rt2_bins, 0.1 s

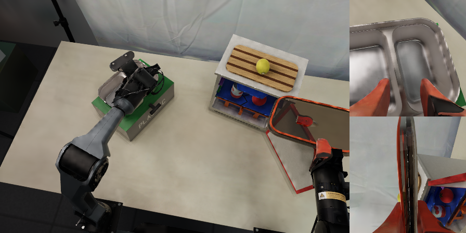R 245 -301 362, 98 -5 -20, -21 -18 -96, 14. L 442 251 230, 52 31 -79, 68 -71 18, 31. Camera -19 33 970, 42 7 -90, 17 -99 0

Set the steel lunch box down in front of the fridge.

0 126 127 129 130 128 126 255 128 128 128 128 128 128 173
